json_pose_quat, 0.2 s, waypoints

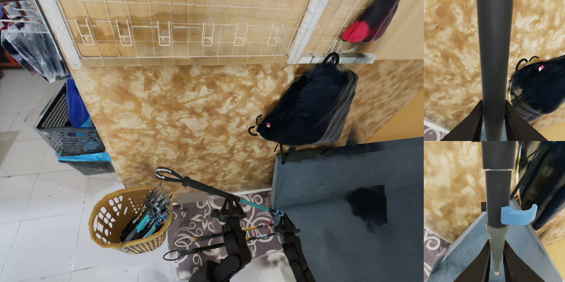R 656 -75 596, 99 17 -2, 11 -55 83, 14. L 591 252 823, 98 19 -1, 12 -55 83, 25. Base. Camera 210 368 1624, 64 1 -77, 14 -98 11
{"right": {"position": [0.656, -0.075, 0.596], "rotation": [0.274, 0.600, 0.387, 0.644], "gripper": 0.014}, "left": {"position": [0.591, 0.252, 0.823], "rotation": [0.270, 0.595, 0.391, 0.648], "gripper": 0.025}, "base": [0.000, 0.000, 0.000]}

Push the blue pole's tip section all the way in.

{"right": {"position": [0.655, -0.070, 0.601], "rotation": [0.273, 0.593, 0.388, 0.650], "gripper": 0.000}, "left": {"position": [0.592, 0.251, 0.820], "rotation": [0.270, 0.598, 0.389, 0.646], "gripper": 0.000}, "base": [0.000, 0.000, 0.001]}
